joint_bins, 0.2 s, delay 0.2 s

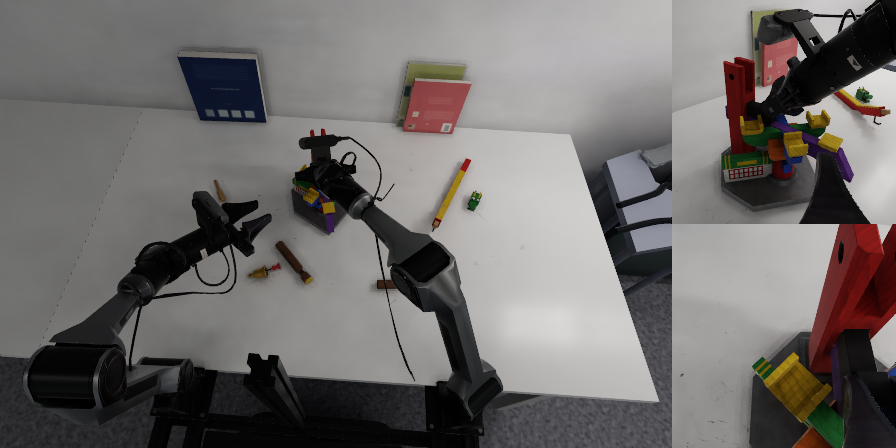R joints 39 129 -114 -30 41 43, 508 27 150, 69 16 -70, 22 -98 0, 16. L joints 2 72 -29 69 -51 -50, 312 146 240, 68 -71 -18, -72 -69 4, 40. Camera -125 -22 948, 51 1 -86, 5 -100 2

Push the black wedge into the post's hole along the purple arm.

127 133 119 131 131 123 31 128 128 128 128 128 128 104
